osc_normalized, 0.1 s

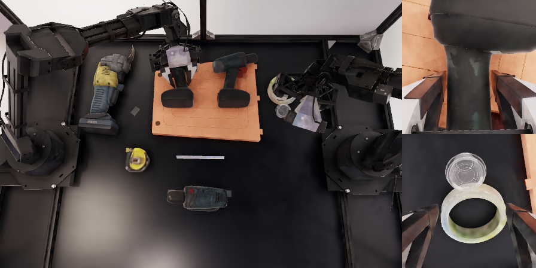R 151 -257 105, 7 8 -99, 26 96 10, 60. L 225 63 59, -50 -8 -86, -23 97 5, 38. Camera -147 -15 819, 27 2 -96, 2 -100 -1

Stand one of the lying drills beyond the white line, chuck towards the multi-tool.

[0.000, 0.000, 0.000, 0.000, 0.000, 0.000, -1.00, 0.003, -0.001, 0.082, -0.005, -0.002, -0.001, 0.99]
